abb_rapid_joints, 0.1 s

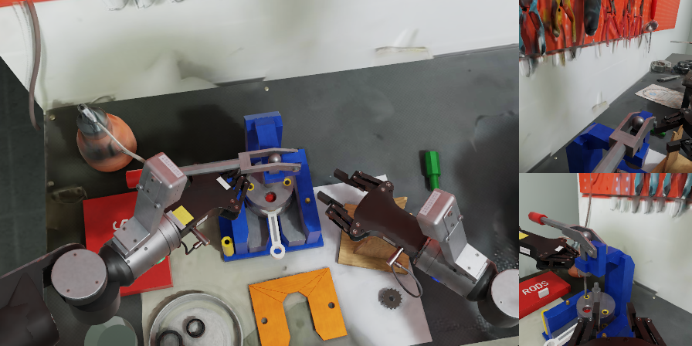R joints -20 37 2 -122 32 12 26, 421 -122 169, 71 69 -12, 70 -72 0, 32. L joints -80 55 108 -114 -75 -7 6, 465 -5 178, 56 -79 -27, -82 -58 0, 4. Camera 170 21 918, 36 -6 -93, -15 -99 0
T_ROB_R: MoveAbsJ [-20.1,37.1,1.6,-121.7,31.8,11.7,26.4], vmax, fine, tool0;
T_ROB_R: g_MoveTo 32.0;
T_ROB_L: MoveAbsJ [-79.6,55.2,107.6,-113.5,-75.0,-6.7,6.2], vmax, fine, tool0;
T_ROB_L: g_MoveTo 4.2;

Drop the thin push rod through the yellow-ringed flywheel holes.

T_ROB_R: g_MoveTo 32.5;
T_ROB_L: MoveAbsJ [-79.2,54.5,107.8,-113.0,-74.8,-7.0,6.2], vmax, fine, tool0;
T_ROB_L: g_MoveTo 0.0;
